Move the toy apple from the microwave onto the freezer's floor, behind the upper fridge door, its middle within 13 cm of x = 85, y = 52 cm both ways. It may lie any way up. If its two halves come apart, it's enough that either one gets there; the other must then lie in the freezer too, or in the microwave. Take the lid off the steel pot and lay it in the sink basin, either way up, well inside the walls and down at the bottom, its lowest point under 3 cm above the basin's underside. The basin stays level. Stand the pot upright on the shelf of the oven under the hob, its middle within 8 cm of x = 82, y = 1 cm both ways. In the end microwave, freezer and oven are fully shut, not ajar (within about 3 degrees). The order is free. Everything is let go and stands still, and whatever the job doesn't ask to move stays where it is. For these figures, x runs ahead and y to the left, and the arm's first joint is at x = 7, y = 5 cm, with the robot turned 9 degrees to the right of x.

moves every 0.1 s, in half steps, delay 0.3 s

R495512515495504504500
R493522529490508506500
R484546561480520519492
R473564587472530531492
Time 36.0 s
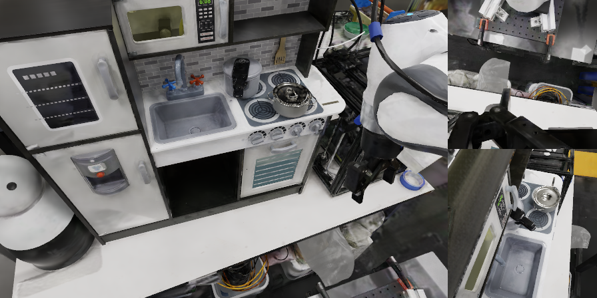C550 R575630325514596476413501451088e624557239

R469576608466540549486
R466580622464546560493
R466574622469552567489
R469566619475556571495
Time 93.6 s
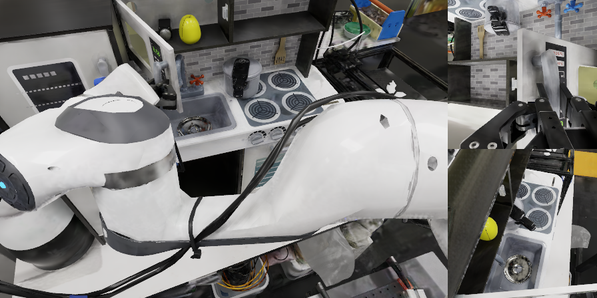C550 R465586363522535591403501523018e567568281

R497498493502506499508
R497498493504506498508
R498498494
R493498505
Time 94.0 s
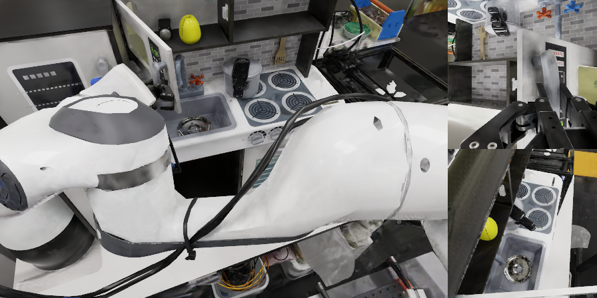C550 R464586363523536591403500524020e566569281

R494500516
R496500517
R497500514
R500500511
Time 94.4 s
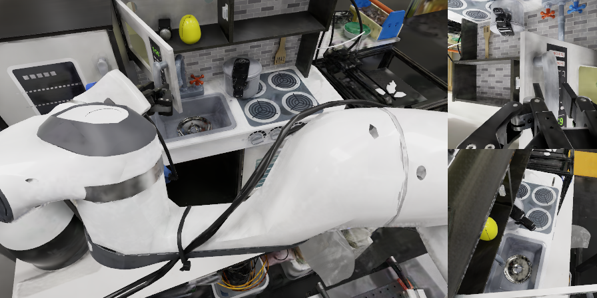C550 R464586360525535590404501526026e564570281

R502498506
hold
hold
hold
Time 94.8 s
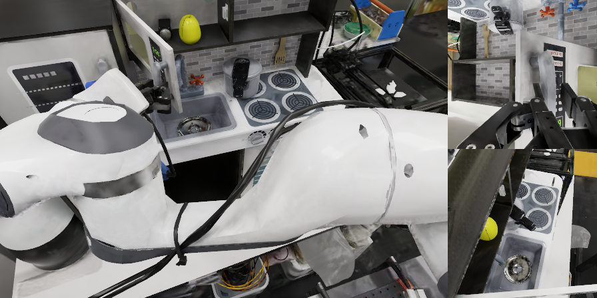C550 R464586362526534590404501527026e563571281

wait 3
R494492481
R490486465501496502500
R480478441503486501507
R472472421504476500507
R452482431506464500512
R438496450508454499506
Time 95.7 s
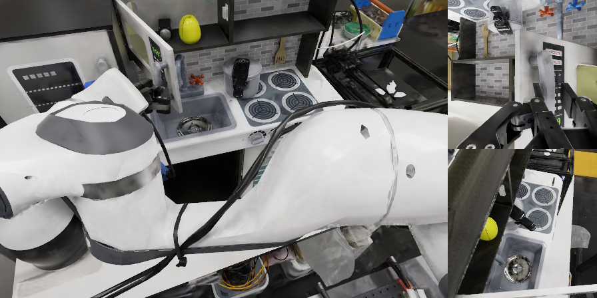C550 R463585361525534591403500526026e563571281

R416516474512442497511
R399532492513436495507
R411540511513442495510
R429540523510450494500
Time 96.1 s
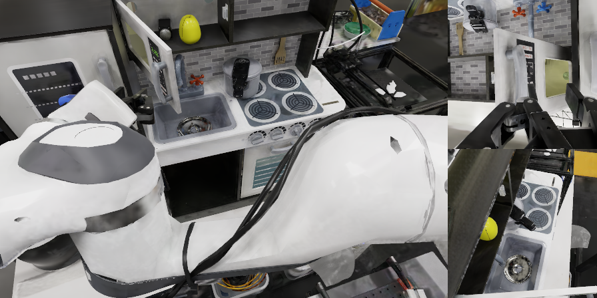C550 R452582351506532594400497507038e567568278

R460536549507470495500
R482532570503484497500
R495524576503494497500
R493524572
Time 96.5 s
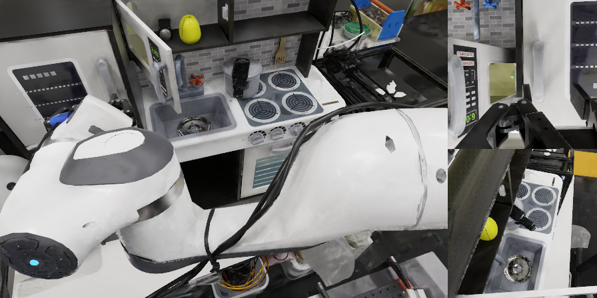C550 R437586351480527594402498479048e570566280

R490524565
R487524562
R482518557
R481514553
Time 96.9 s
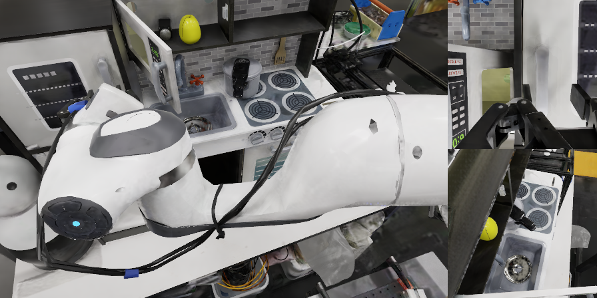C550 R436590363474526593404500473048e571567284

R482510540
R485506526
R486502514
R489500509
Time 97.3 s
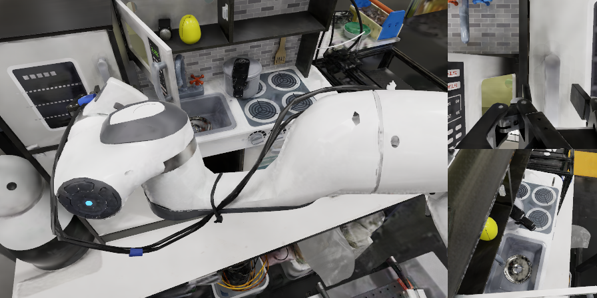C550 R435593370474526593404500473048e569568287

R488498507
R490500506
R490502506
R492502506
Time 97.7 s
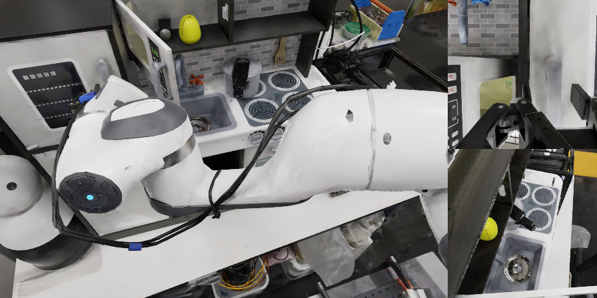C550 R435594372474526593404500473048e568569288

R495502504
hold
hold
hold
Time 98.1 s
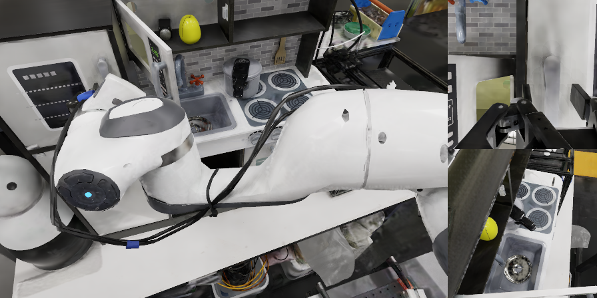C550 R434594373474526593404501473048e568570288

hold
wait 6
R501500497500500500460
R502500499500500500460
R502500499500500500460
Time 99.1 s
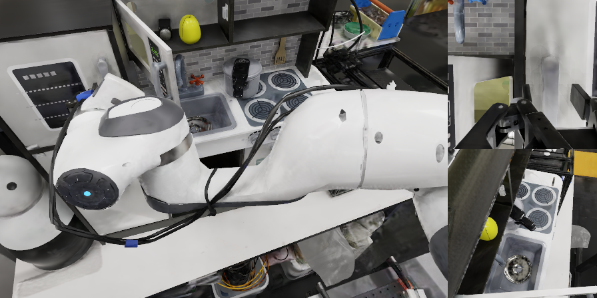C550 R433594373474526593404501473048e567570289

R502500499500500500468
R503500497498500501483
R507500497498500501483
R507500497498500501483
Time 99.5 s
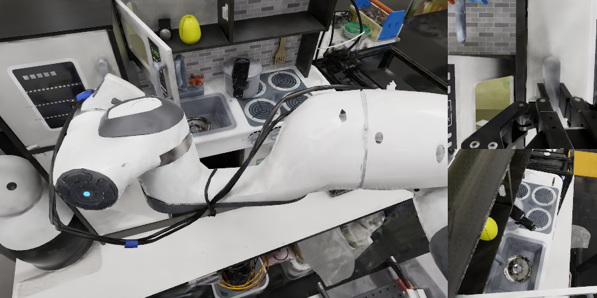C550 R434594373474526593404501473017e567570288

R507500497
R507500497
R507500497
R507500497
R509500481501496502490
R510500468501492502490
R511500452501486502490
R511500443502482504490
R510500435502480504490
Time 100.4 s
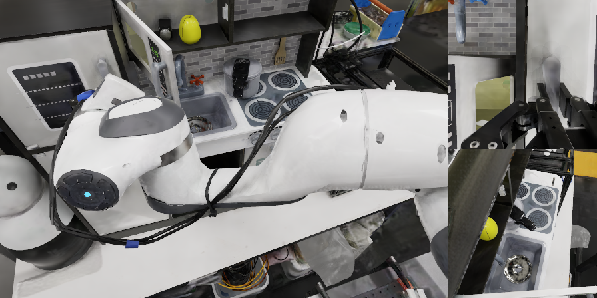C550 R434594372474526593404501472017e568570288

R508500432504480505490
R505500429504480505490
R503500429504480505490
R500500431502480506490
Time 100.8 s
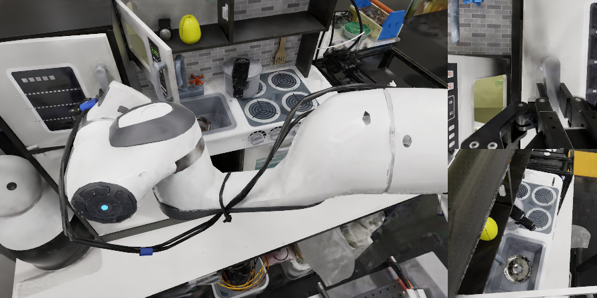C550 R434594365466526591406501465018e572566285

R497500430502482506490
R495500431502482506490
R493500431503482507490
R490500433503482507490
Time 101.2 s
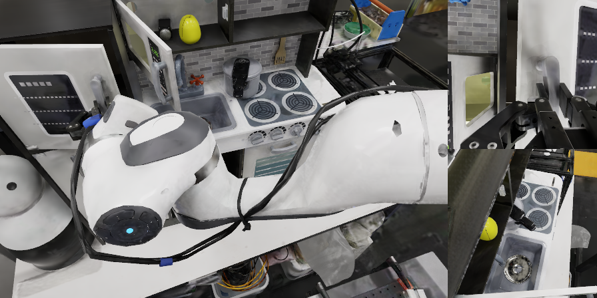C550 R434593356457524587410502456018e577562282

R488500436503482507490
R486500441500484506490
R485500443500484506490
R486500450501486508490
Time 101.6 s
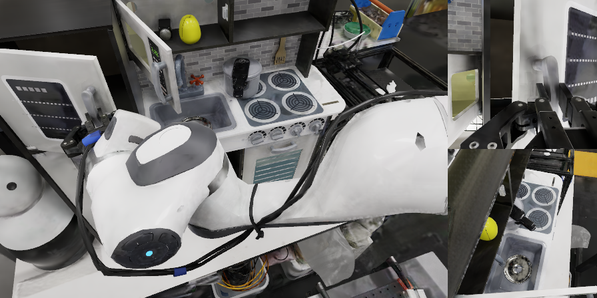C550 R432593347449523583415502447018e580560279

R486500452501488508490
R486500456499490509490
R484500457499490509490
R484500457499490509490
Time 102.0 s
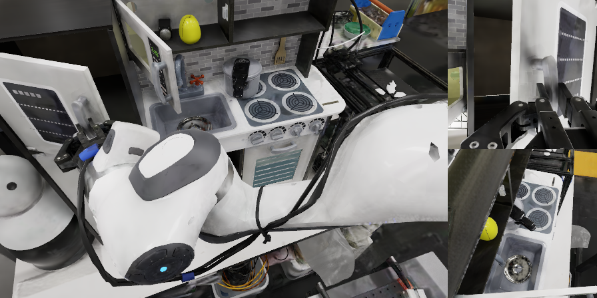C550 R430593340443521579419503441017e582559278

R482500456500490511490
R482500456500490511490
R481500458499490509490
R479500459499490509490
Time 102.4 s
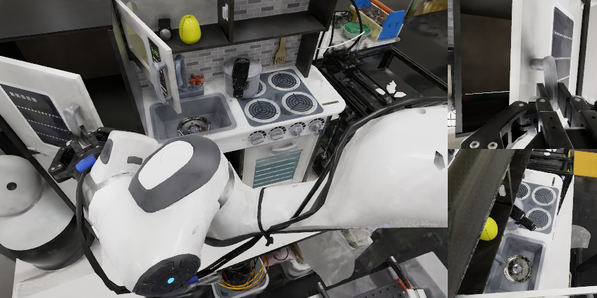C550 R428593335438520576423503437017e582559277

R479500459499490509490
R476500458499490509490
R474500459499490509490
R471500456498490510490
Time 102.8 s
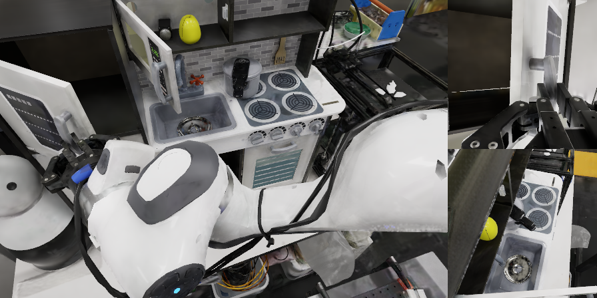C550 R426593331434518573426503433016e582559277

R468500455498490510490
R464500450498488510490
R459500448498488512490
R453500444498486512490
